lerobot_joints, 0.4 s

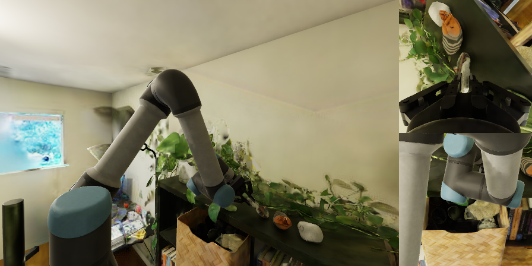R joints -197 -57 122 -198 -106 107, 622 -118 66, 54 -45 -71, -54 46 -71, 13. Camera -78 -440 413, 73 69 -5, 69 -72 3
{"j1.pos": -196.7, "j2.pos": -56.9, "j3.pos": 122.3, "j4.pos": -197.8, "j5.pos": -106.1, "j6.pos": 107.1, "grip.pos": 16}

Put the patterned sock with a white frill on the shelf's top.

{"j1.pos": -196.6, "j2.pos": -56.5, "j3.pos": 122.4, "j4.pos": -198.3, "j5.pos": -106.1, "j6.pos": 107.1, "grip.pos": 64}
